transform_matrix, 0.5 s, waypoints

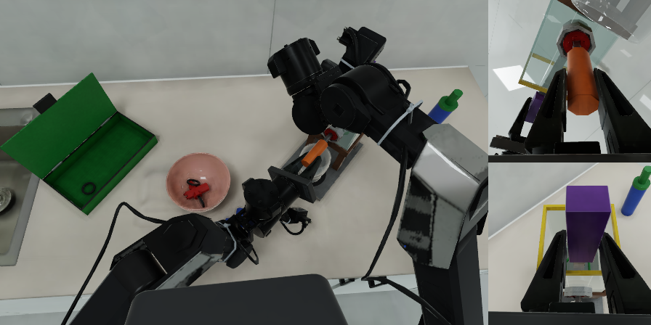R 471 -242 292, 64 -65 -41, -72 -70 -1, 22. L 401 -173 139, 70 -72 -3, 62 63 -47, 22. Camera 98 -2 722, 47 -4 -88, -9 -100 0
right matrix: 0.281 -0.717 0.638 0.471 -0.301 -0.697 -0.651 -0.242 0.911 -0.009 -0.412 0.292; gripper: 0.022
left matrix: -0.356 0.622 0.697 0.401 -0.306 0.627 -0.716 -0.173 -0.883 -0.468 -0.033 0.139; gripper: 0.022

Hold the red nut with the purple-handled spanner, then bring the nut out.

right matrix: 0.284 -0.716 0.638 0.471 -0.302 -0.698 -0.649 -0.243 0.910 -0.008 -0.414 0.291; gripper: 0.000
left matrix: -0.697 0.215 0.684 0.398 -0.649 0.215 -0.730 -0.173 -0.304 -0.953 -0.010 0.139; gripper: 0.000
